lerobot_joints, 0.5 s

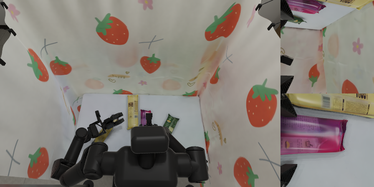R joints -5 -19 42 -116 -74 45 -75, 346 -32 24, 50 3 -87, 6 -100 0, 95. L joints 17 43 0 -101 112 52 -22, 358 147 183, 50 -86 0, 0 0 100, 108. Camera -83 27 1333, 48 1 -88, 4 -100 1
{"right_j1.pos": -4.7, "right_j2.pos": -19.4, "right_j3.pos": 41.9, "right_j4.pos": -115.7, "right_j5.pos": -74.2, "right_j6.pos": 45.0, "right_j7.pos": -75.0, "right_grip.pos": 88, "left_j1.pos": 17.0, "left_j2.pos": 43.0, "left_j3.pos": 0.0, "left_j4.pos": -100.8, "left_j5.pos": 112.1, "left_j6.pos": 52.0, "left_j7.pos": -22.4, "left_grip.pos": 100}

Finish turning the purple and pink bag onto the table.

{"right_j1.pos": -6.7, "right_j2.pos": -16.7, "right_j3.pos": 41.2, "right_j4.pos": -116.3, "right_j5.pos": -78.0, "right_j6.pos": 47.7, "right_j7.pos": -80.4, "right_grip.pos": 83, "left_j1.pos": 17.0, "left_j2.pos": 43.0, "left_j3.pos": 0.0, "left_j4.pos": -100.8, "left_j5.pos": 112.1, "left_j6.pos": 52.0, "left_j7.pos": -22.4, "left_grip.pos": 100}
